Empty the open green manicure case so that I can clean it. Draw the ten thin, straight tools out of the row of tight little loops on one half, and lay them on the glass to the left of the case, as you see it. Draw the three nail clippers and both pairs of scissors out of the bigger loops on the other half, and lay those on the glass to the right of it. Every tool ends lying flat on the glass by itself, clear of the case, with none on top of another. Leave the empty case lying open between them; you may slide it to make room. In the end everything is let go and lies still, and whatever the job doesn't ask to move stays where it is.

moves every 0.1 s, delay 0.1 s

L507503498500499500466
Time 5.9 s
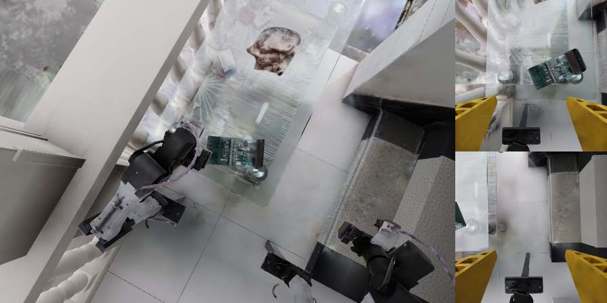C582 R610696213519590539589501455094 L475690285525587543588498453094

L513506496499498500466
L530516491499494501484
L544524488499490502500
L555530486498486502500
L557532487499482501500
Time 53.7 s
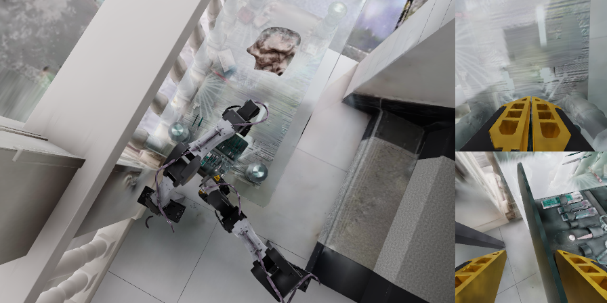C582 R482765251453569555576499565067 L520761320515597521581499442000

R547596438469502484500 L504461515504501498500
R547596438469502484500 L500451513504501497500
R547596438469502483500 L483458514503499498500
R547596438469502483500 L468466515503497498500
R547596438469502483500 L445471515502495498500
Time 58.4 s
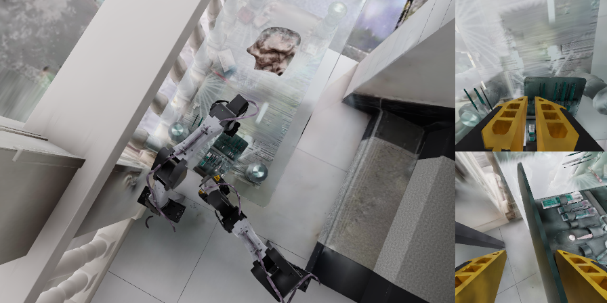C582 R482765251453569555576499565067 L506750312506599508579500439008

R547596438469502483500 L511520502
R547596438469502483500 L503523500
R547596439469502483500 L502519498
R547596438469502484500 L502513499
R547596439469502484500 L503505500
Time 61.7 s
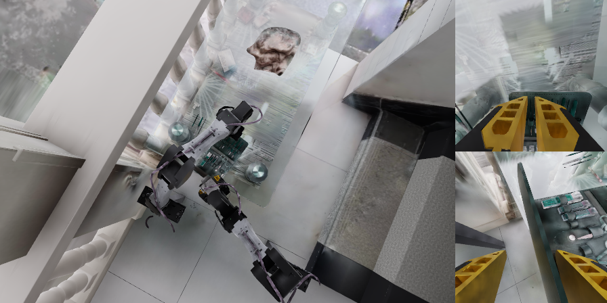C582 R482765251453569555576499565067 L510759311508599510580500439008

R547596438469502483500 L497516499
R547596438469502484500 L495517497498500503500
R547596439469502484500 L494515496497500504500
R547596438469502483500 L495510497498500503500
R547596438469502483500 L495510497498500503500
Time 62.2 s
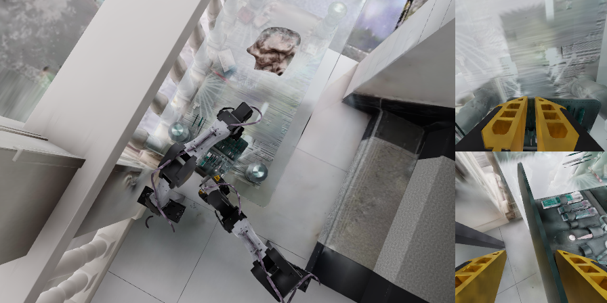C582 R482765251453569555576499565067 L510763312507599510580500439008

R547596438469502484500 L495510497498500503500
R547596438469502483500 L495510497498500503500
R547596438469502483500 L495510497498500503500
R547596438469502484500 L495510497498500503500
R547596438469502484500 L495510497498500503500
R547596438469502483500 L495510497498500503500
R547597438469502483500 L491509492497500503500
R547596438469502483500 L487509487496500504500
R547596438469502483500 L483508483496500504500
R547596438469502484500 L480508479495500505500
R547596438469502484500 L481508480495500505500
R547597438469502483500 L485508484495500505500
R547597438469502483500 L488507486495500505500
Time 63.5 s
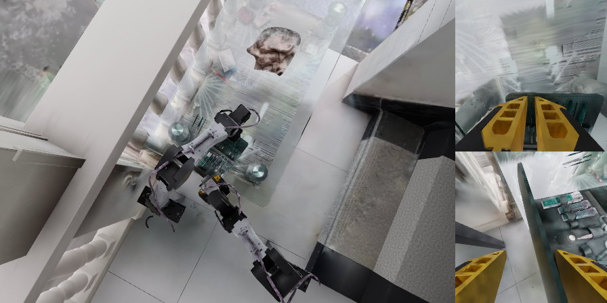C582 R482765251453569555576499565067 L508763310508599511580500440008

R547596438469502483500 L488507487495501505500
R547596438469502483500 L488507487495501505500
R547596438469502484500 L488507487495501505500
R547596439469502483500 L488507487495501505500
R547596438469502483500 L488507487495500505500
R547596438469502483500 L492510491496500504500
R547596439469502484500 L496512494497500503500
R547596439469502484500 L496512494497500503491
R547596438469502483500 L495512493496500503491
R547596438469502483500 L492512494496500504500
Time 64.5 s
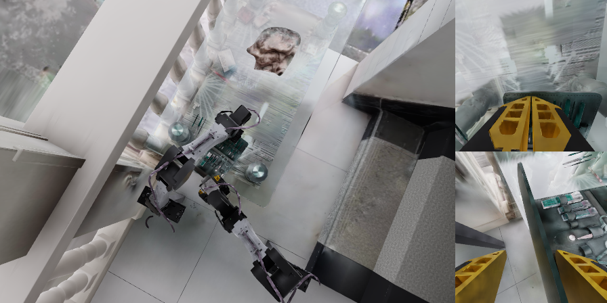C582 R482765251453569555576499565067 L508763309508599511580500439000

R547596438469502483500 L492512495496500504500
R547596439469502483500 L492512495496500504500
R547596439469502484500 L494506500498499502500
R547596438469502484500 L496501506500499500500
R547596438469502483500 L499495512501498499500
R547596438469502483500 L501489518503498497500
R547596438469502484500 L511488527504499496500
R547596438469502483500 L518487536506499495500
R547597438469502483500 L520487538506499495500
R547596438469502484500 L517487535506499496500
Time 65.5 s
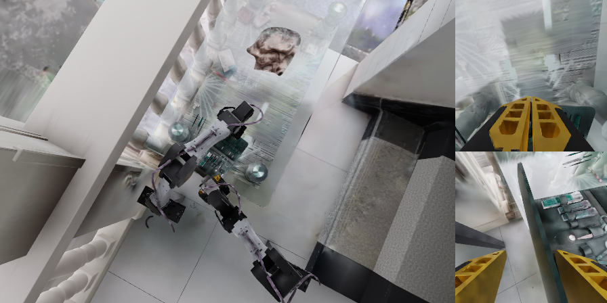C582 R482765251453569555576499565067 L513762315511598514580500440000

R547596438469502483500 L510474526504499497500
R547596438469502483500 L503461517503500498500
R547596438469502483500 L494453514503499498500
R547596438469502483500 L488451514503498498500
R547596438469502484500 L466461515502495498500
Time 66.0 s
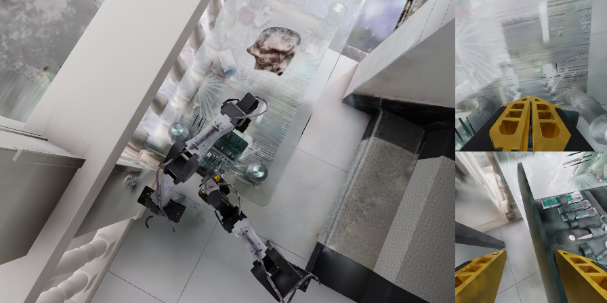C582 R482765251453569555576499565067 L516755320511598515581500441000

R547596439469502484500 L450468516502493498500
R547596438469502483500 L432473514501491499500
R547596438469502483500 L426475513501491499500
R547596438469502483500 L440484509501493498500
R547596438469502483500 L455494507502496498500
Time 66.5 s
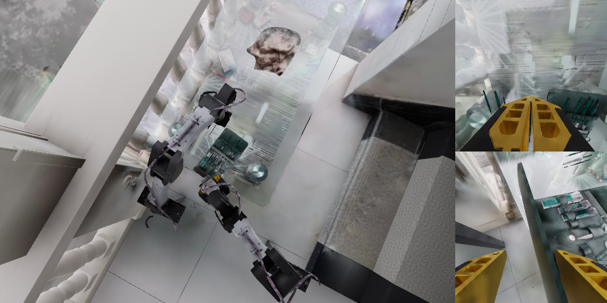C582 R482765251453569555576499565067 L492751324506599512588501453000

R547596438469502483500 L476509503502499498500
R547596439469502484500 L488520500
R547596439469502483500 L495518500501502498500
R547596438469502483500 L497514500501502498500
R547596438469502484500 L498512501
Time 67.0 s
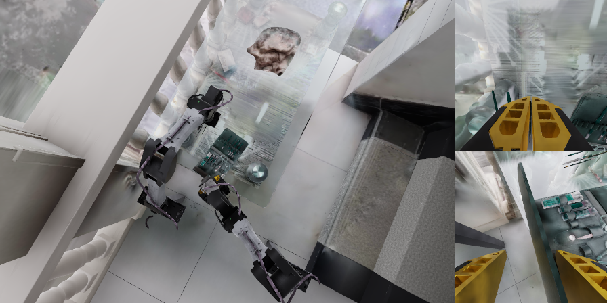C582 R482765251453569555576499565067 L483760325505599514590501456000

R547596438469502483500 L497515499
R547597438469502483500 L497515497498501499500
R547596438469502483500 L496516496497501500500
R547596438469502483500 L496511497497501500500
R547596439469502484500 L497509497
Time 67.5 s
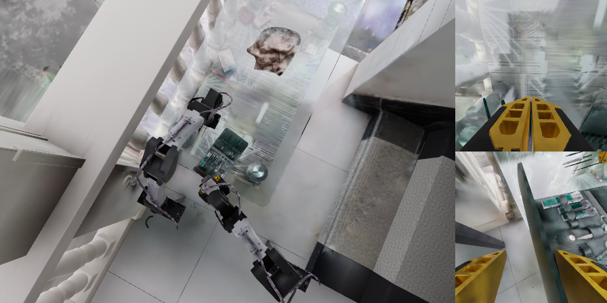C582 R482765251453569555576499565067 L483764325506599515590501456000

R547596438469502483500 L497509497
R547596438469502483500 L497509497
R547596438469502483500 L496508498
R547596438469502483500 L496509498
R547596438469502484500 L497509497
R547596439469502484500 L497509497
R547596438469502483500 L497509497497501500514
R547596438469502483500 L496509497497501500508
R547596439469502484500 L497509497497501500500
R547596438469502483500 L497509497497501500500
R547596438469502483500 L496509497497501500500
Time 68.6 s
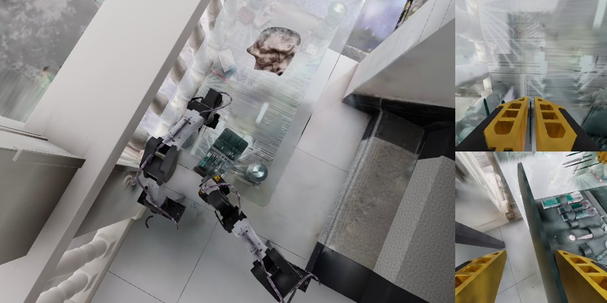C582 R482765251453569555576499565067 L483764325507599515590501456006

R547596438469503483500 L496509497
R547596439469503483500 L496509497497501500500
R547596439469502484500 L497499497
R547596438469502484500 L497489497
R547596438469502483500 L499467499499501500500
R547596438469502483500 L503443504
R547596438469502483500 L515438506505503496508
R547596439469502484500 L525441503507505494508
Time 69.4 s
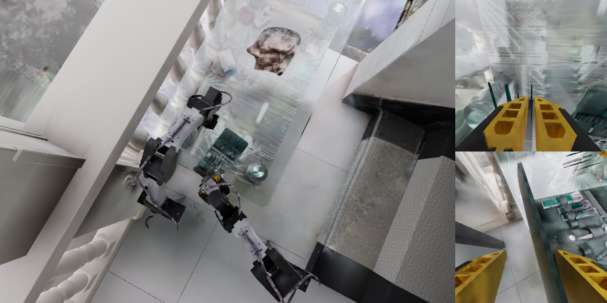C582 R482765251453569555576499565067 L482758322503600508590501456008

R547596439469502484500 L541457483505509495500
R547596438469502483500 L556468469504511496500
R547596438469502483500 L561474463503512496500
R547596438469503483500 L558477465503510496500
R547596438469502484500 L540492479503506496500
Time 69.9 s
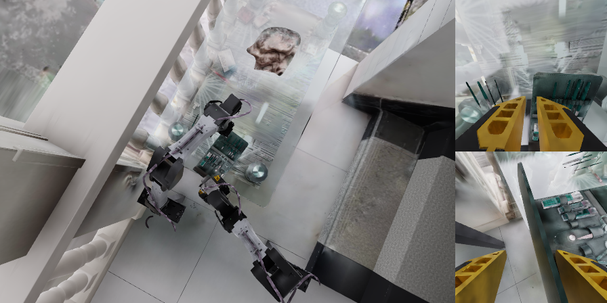C582 R482765251453569555576499565067 L501751311505600508582500442013

R547596439469502484500 L524508490502502497500
R547596438469502483500 L509520498
R547596438469502483500 L499529499
R547596439469502483500 L497526497498499502500
R547596439469502484500 L497518498
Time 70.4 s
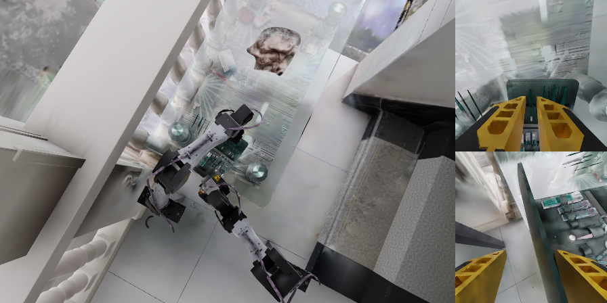C582 R482765251453569555576499565067 L510754307509599511579500439013

R547596439469503484500 L499508499
R547596438469502483500 L499503500
R547596438469502483500
R547596439469502484500
R547596439469502484500
R547596438469502483500
R547596438469502483500
R547596438469502483500
R547596439469502484500
R547596439469502483500 L498504499
R547596438469502483500 L496508499
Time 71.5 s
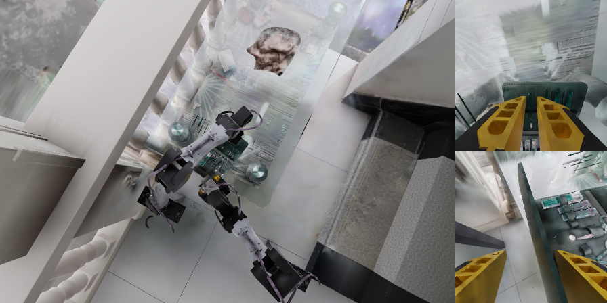C582 R482765251453569555576499565067 L509759307508599510579500439013

R547596438469502483500 L496512498500500501500
R547596438469502483500 L497512499
R547596438469502484500 L496512498499500502500
R547596439469503483500 L494514495497500503500
R547596438469502483500 L494511496498500503500
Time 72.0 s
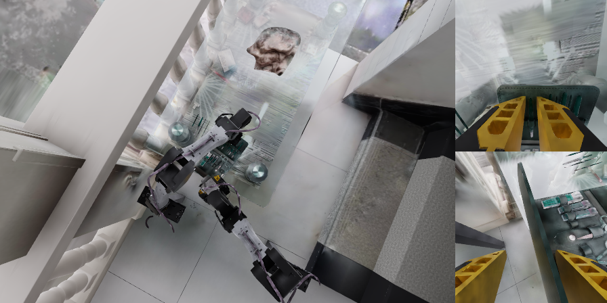C582 R482765251453569555576499565067 L508763306508599510579500439013

R547596439469502484500 L494511496498500503500
R547596439469503483500 L494511496498500503500
R547596438469502483500 L494511496498500503500
R547596439469502484500 L494511496498500503500
R547596438469502483500 L494511496498500503500
R547596438469502483500 L494511496498500503500
R547596439469502483500 L494511496498500503500
R547596438469502483500 L495511495498500503500
R547596439469502483500 L496510495497500503500
R547596439469502483500 L496510495497500503486
R547596438469502484500 L496510495498500503486
R547596439469502484500 L496510495498500503500
R547597438469502483500 L496510495497500503500
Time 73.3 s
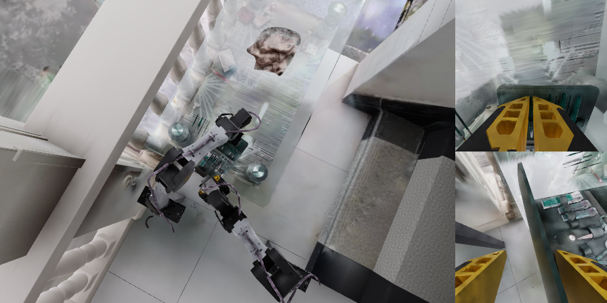C582 R481765251453569555576499565067 L508763306508599510579500439003

R547596438469502483500 L496510495497500503500
R547596438469502483500 L498505500499500501497
R547596439469502483500 L499500506500499500497
R547596439469502483500 L502494512502498498497
R547596438469502484500 L505489519504498497497
R547596439469502484500 L514488527505499495497
R547596438469502483500 L521487536507499494497
R547597438469502483500 L523485538507499494497
R547596439469502483500 L521484536507499494497
R547596438469502483500 L513471526505499496497
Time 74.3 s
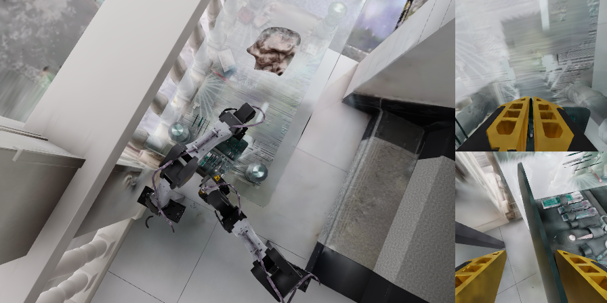C582 R481765251453569555576499565067 L515762314511598514580500440003

R547596438469502484500 L505459517504500498497
R547596438469502484500 L497452513503499498497
R547596438469502483500 L491451514503498497497
R547596438469502483500 L471460515502495498497
R547596438469502483500 L454466517502492498497
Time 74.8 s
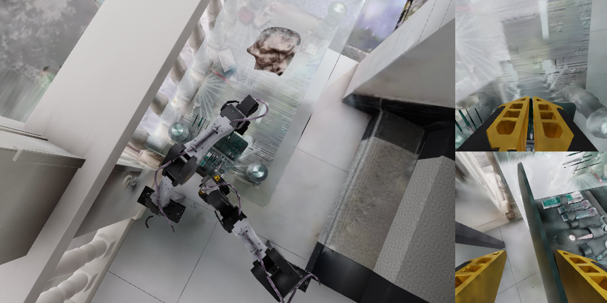C582 R481765251453569555576499565067 L515754317511598514581500441003

R547596438469502483500 L439470515501491498497
R547596438469502484500 L432473512500490499497
R547596439469502484500 L446485509501493499497
R547596438469502483500 L463496506501496498497
R547596438469502483500 L481511503
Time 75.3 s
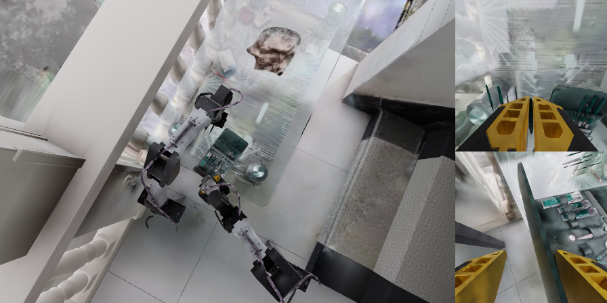C582 R481765251453569555576499565067 L490752323505599513589501455003

R547596439469503483500 L492519500502501497497
R547596439469503483500 L498515500502502497497
R547596439469502484500 L499510499501502498497
R547596439469502484500 L501507501501502498497
R547596438469502483500 L500510500
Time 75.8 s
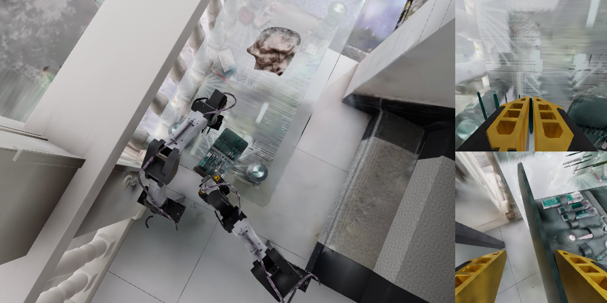C582 R481765251453569555576499565067 L487762323506599514590501456003

R547596438469502483500 L499512498
R547596439469502483500 L497514496497501500497
R547596438469502483500 L498509496497501500497
R547596438469502484500 L498508497497501500497
R547596439469503484500 L498508497497501500497
R547596438469502483500 L498508497497501500497
R547596438469502483500 L498508497497502500497
R547596439469502483500 L498508497497501500497
R547596439469502483500 L498508497497501500497
R547596438469502484500 L498508497497501500497
R547596438469502483500 L498508497497501500514
R547596438469502483500 L498508497497501500507
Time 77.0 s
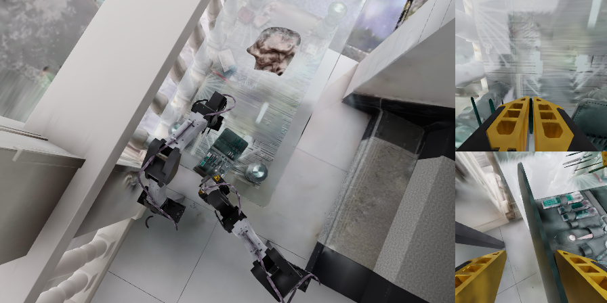C582 R481765251453569555576499565067 L487764323506599515590501456005

R547596439469503483500 L498508496497502500500
R547596438469502483500 L498508496497502500500
R547596439469502484500 L498508496497502501500
R547596439469502483500 L498508496497501501500
R547596438469502483500 L498508496
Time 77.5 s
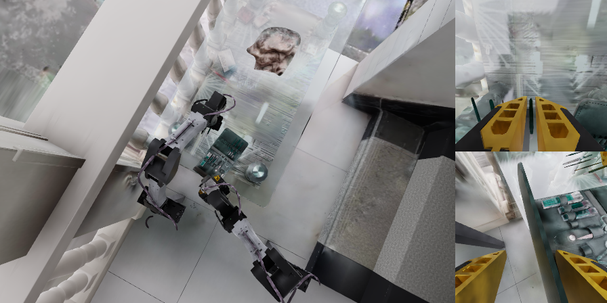C582 R481765251453569555576499565067 L487764323507599515590501455009

R547596439469502484500 L498500497
R547596438469502484500 L498492497
R547596438469502483500 L500471499499501500500
R547596438469502483500 L503450503
R547596439469503483500 L513440508505502496500
R547596439469502484500 L520438510508502494500
R547596438469502484500 L533451495506505495500
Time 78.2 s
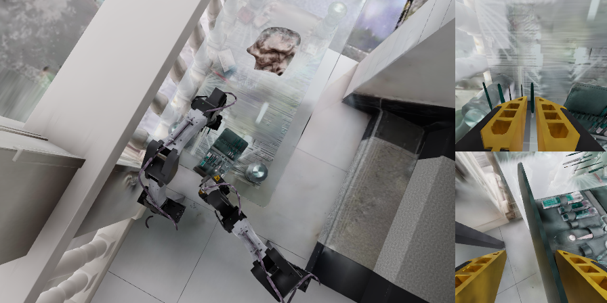C582 R481765251453569555576499565067 L486757321503600509589501455009

R547596438469503483500 L548460484505508495500
R547597438469502483500 L563468474504510495500
R547596439469502483500 L568476470503511496500
R547596439469502483500 L559487474502508497500
R547596438469502483500 L548496478500506498500
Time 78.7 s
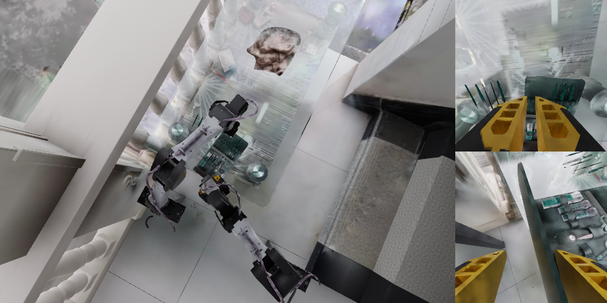C582 R481765251453569555576499565067 L507748311507599510582500442009

R547596438469502484500 L529507488
R547596439469502484500 L518516496501500498500
R547596438469502483500 L509517500
R547596438469502483500 L502520497
R547596438469502483500 L501515497
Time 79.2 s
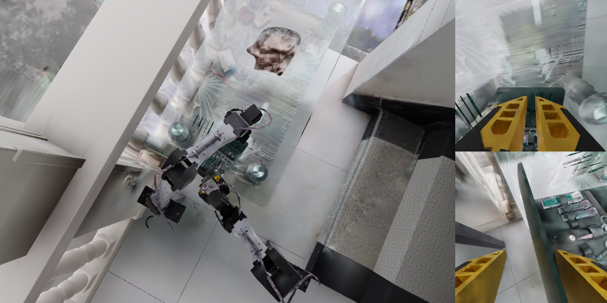C582 R481765251453569555576499565067 L516755307507599509579500439009

R547596438469502483500 L502510497
R547596439469502484500 L503502498
R547596439469502483500 L503499498
R547597438469502483500 L503497498
R547596438469502484500 L503496499
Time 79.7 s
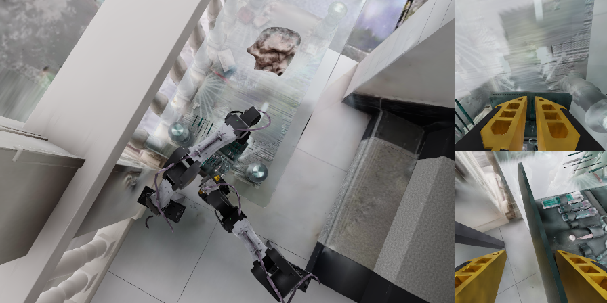C582 R481765251453569555576499565067 L516760307506599509579500439009

R547596439469503483500 L503496498
R547596438469502483500 L503496499
R547596439469502483500 L503496499
R547596439469503483500 L503496499
R547596439469502484500 L503496499
R547596438469502484500 L503496499
R547596438469502483500 L503496499
R547597438469502483500 L503496499
R547596438469502484500 L502496500
R547596439469502483500 L502496500
R547596438469502483500 L502496500
R547596439469502483500 L502496500
R547596439469503484500 L502496500
R547596439469502484500 L502496500
R547596438469502483500 L502496500
R547596438469502483500 L502496500
R547596438469502483500 L502496500
R547596438469502483500 L502496500
R547596439469503483500 L502496500
R547596439469502483500 L502496500
R547596439469502483500 L501496501
R547596439469502484500 L501496501
R547596438469502483500 L501496501
R547597438469502483500 L502500501
R547596439469502483500 L502504502
R547596439469502483500 L501509501
R547596439469502484500 L498514499
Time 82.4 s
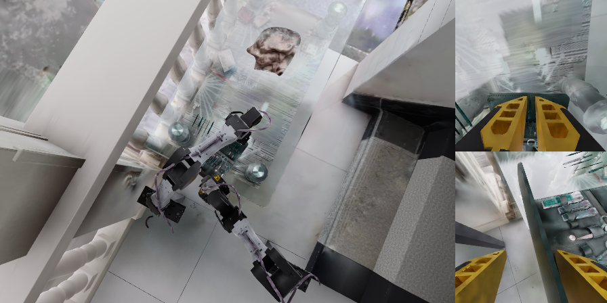C582 R481765251453569555576499565067 L517760307508599510580500439009

R547596438469502484500 L494518495497500503500
R547596438469502483500 L493518494496500504500
R547596438469502483500 L494514495497500504500
R547596439469503483500 L495512495497500503500
R547596439469502483500 L495509496498500502500
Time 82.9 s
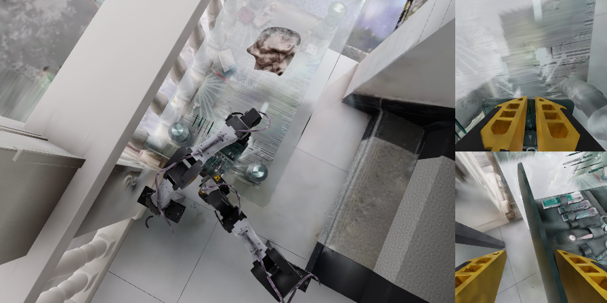C582 R481765251453569555576499565067 L517763306507599509580500439009

R547596439469502483500 L495509496498500502500
R547596439469502484500 L495509496498500503500
R547596439469502484500 L495509496498500503500
R547596438469502483500 L495509496498500502500
R547596438469502483500 L495509496498500502500
R547596439469502483500 L491509492497500503500
R547596439469502483500 L487508488497500504500
R547596439469502484500 L483507484496500504500
R547596438469502484500 L480507481496500505500
R547596438469502483500 L483507483496500505500
R547597438469503483500 L487507487496500505500
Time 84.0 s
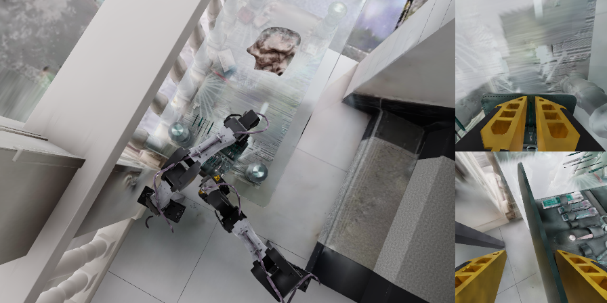C582 R481765251453569555576499565067 L515763305507599509580500440009

R547596438469502483500 L489507490496500504500
R547596439469502483500 L490507490497501504500
R547596439469502484500 L490507490497501504500
R547596439469503484500 L490507490496501504500
R547596438469502483500 L491507490496501504500
R547597438469502483500 L491507490496501504500
R547596439469502483500 L493509492497500503500
R547596438469502483500 L496512494497500503500
R547596439469502484500 L495512494497500503490
R547596438469502483500 L495512494497500504490
R547596438469502483500 L493512494497500504500
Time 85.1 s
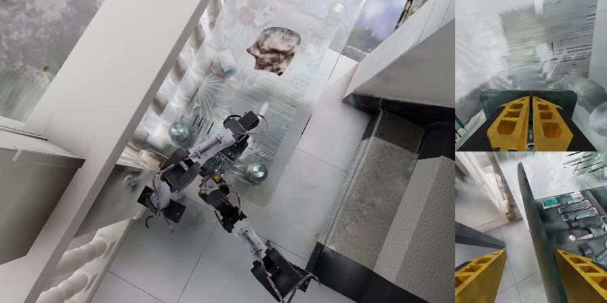C582 R481765251453569555576499565067 L515763304507599509580500440002

R547596439469502483500 L494512495497500504500
R547596439469502483500 L494512495497500504500
R547596438469502483500 L496506500498500502498
R547596439469502483500 L498501506500499501498
R547596439469502483500 L501495513502499499498
R547596439469503484500 L504489519504498497498
R547596439469502483500 L512488528505499496498
R547596438469502483500 L518489535506499495498
R547596439469502484500 L519490537506499495498
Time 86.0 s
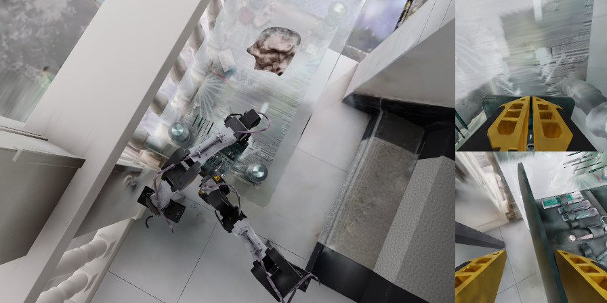C582 R481765251453569555576499565067 L517761307509599511580500440002

R547596438469502484500 L515491532505499497498
R547597438469502483500 L507477523503500499498
R547596438469502483500 L500465515
R547596438469502483500 L490461511
R547596439469502484500 L482464510503499499498
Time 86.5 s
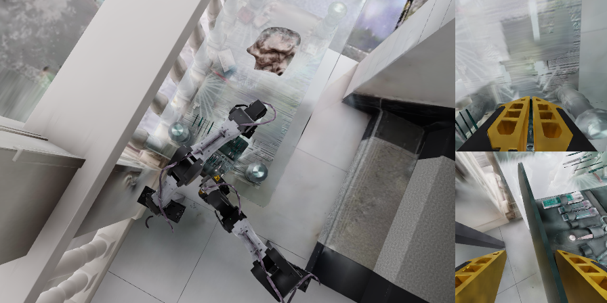C582 R481765251453569555576499565067 L523755314511598514581499441002

R547596439469502484500 L457473503502497500498
R547596438469502483500 L439473499502496499498
R547597438469502483500 L424476495502495499498
R547596438469502483500 L419481494501495499498
R547596438469502483500 L418488489500496500498
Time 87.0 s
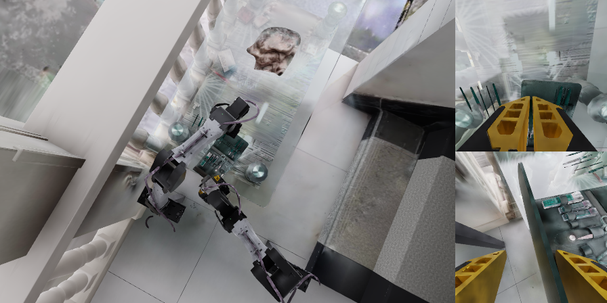C582 R481765251453569555576499565067 L502748312509599514584500446002

R547596439469502484500 L419491488500497500498
R547596438469502483500 L420492487500498500498
R547596438469502483500 L421492487500498500498
R547596438469502483500 L435497490500499499498
R547596439469502483500 L448503492501501499498
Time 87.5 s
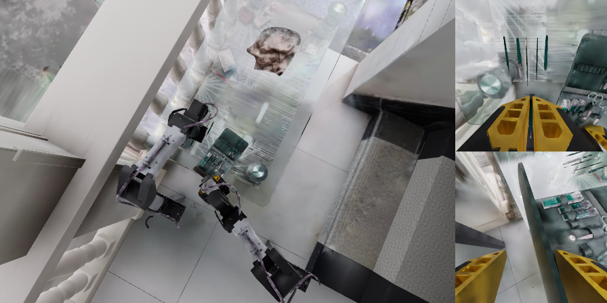C582 R481765251453569555576499565067 L468747306505599512590500456002

R547596439469502483500 L469518494
R547596438469502484500 L483530495500503499498
R547596438469502484500 L492532496499503499498
R547597438469502483500 L494529496
R547596438469502483500 L495528496
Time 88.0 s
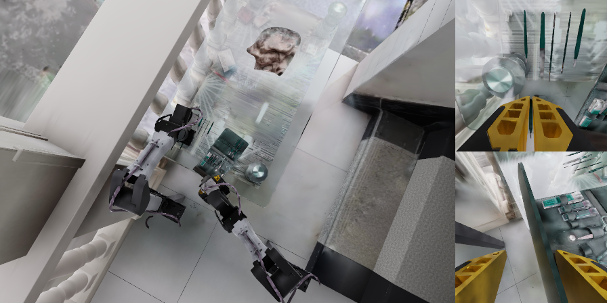C582 R481765251453569555576499565067 L458754305506599514590501456002

R547596439469502483500 L495526495
R547596438469502484500 L494523494497501501498
R547596438469502484500 L494521493496501501498
R547596438469502483500 L494514494497501501498
R547596438469502483500 L495509496
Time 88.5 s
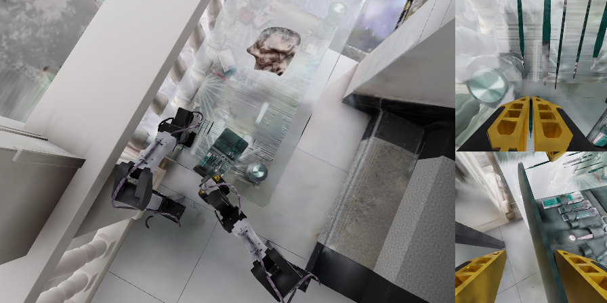C582 R481765251453569555576499565067 L458763304506599513589500455002

R547596439469502483500 L495506497
R547596438469502483500 L495506496
R547596438469502484500 L495506496
R547596439469502483500 L495506497
R547597438469502483500 L495506497
R547596438469502484500 L495506497
R547596438469502484500 L495506497
R547596438469502483500 L495506497
R547596438469502483500 L495506496
R547596438469502483500 L495506497
R547596439469502484500 L497504497
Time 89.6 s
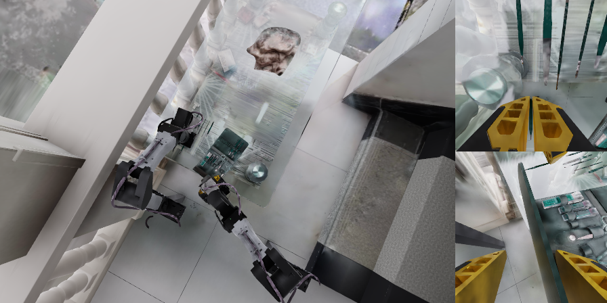C582 R481765251453569555576499565067 L458764304507599512589499455002

R547596438469502483500 L497504497
R547596438469502483500 L497504497
R547596439469502484500 L497504497498499501514
R547596439469502484500 L497504497498499501510
R547596438469502483500 L497504497499499501506
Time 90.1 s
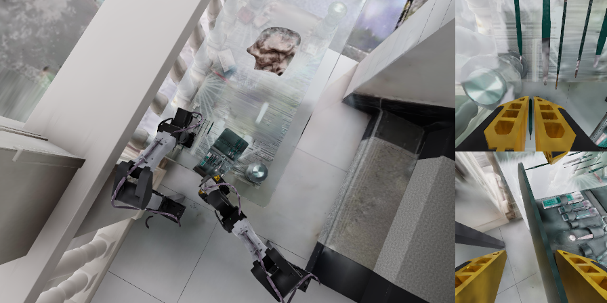C582 R481765251453569555576499565067 L458764304508599512589498454009

R547596438469502483500 L495504498
R547596438469502483500 L495504497
R547596438469502483500 L496504497
R547596439469503484500 L496504497
R547596439469503484500 L496496498
R547596438469502483500 L496488498
R547596438469502483500 L498467499
R547596439469502484500 L500446503
R547596439469502483500 L512437516508500499500
